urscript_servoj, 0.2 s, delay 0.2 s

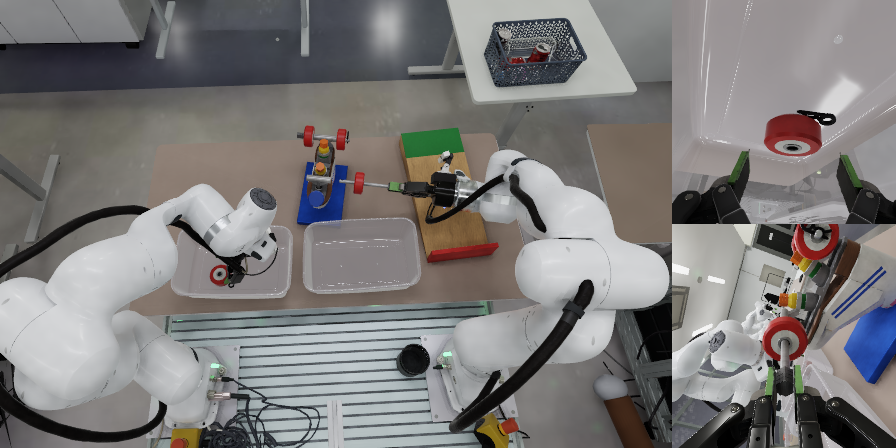R joints 2 -7 -8 -152 93 93 -76, 425 -188 203, 18 98 1, 37 -6 -93, 17. L joints -38 -19 2 -154 18 110 26, 259 304 55, -18 46 -87, -94 -35 0, 80. Camera -146 5 1179, 43 -3 -90, -5 -100 1
servoj([0.0432, -0.1154, -0.1472, -2.6567, 1.6285, 1.6164, -1.3199]) # right
rq_move(206) # right
servoj([-0.6686, -0.3307, 0.0429, -2.6938, 0.3159, 1.9127, 0.4565]) # left
rq_move(23) # left

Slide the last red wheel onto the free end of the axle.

rq_move(254) # right
servoj([-0.6466, -0.3563, 0.0782, -2.7598, 0.3118, 1.9979, 0.5043]) # left
rq_move(21) # left
